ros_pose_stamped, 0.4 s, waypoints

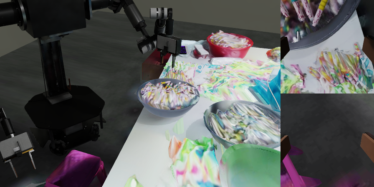R 701 -462 -58, 74 1 -67, 0 -100 -2, 74. L 629 433 208, 0 0 -100, -98 -21 0, 74. Base. Camera 1758 -574 917, -69 50 -52, 58 81 0
right_pose: {position: {x: 0.7011, y: -0.4619, z: -0.0583}, orientation: {x: -0.915, y: 0.005, z: -0.404, w: 0.007}}
right_gripper: {position: 0.0740}
left_pose: {position: {x: 0.6293, y: 0.4333, z: 0.2078}, orientation: {x: -0.778, y: 0.628, z: -0.001, w: 0.001}}
left_gripper: {position: 0.0740}
base: {forward: 0.0000, left: 0.0000, turn_left: 0.000}

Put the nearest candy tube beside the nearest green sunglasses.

right_pose: {position: {x: 0.7010, y: -0.4621, z: -0.0581}, orientation: {x: -0.915, y: 0.005, z: -0.404, w: 0.007}}
left_pose: {position: {x: 0.6292, y: 0.4334, z: 0.2076}, orientation: {x: -0.778, y: 0.628, z: 0.000, w: 0.001}}
base: {forward: 0.0189, left: -0.0059, turn_left: -0.029}
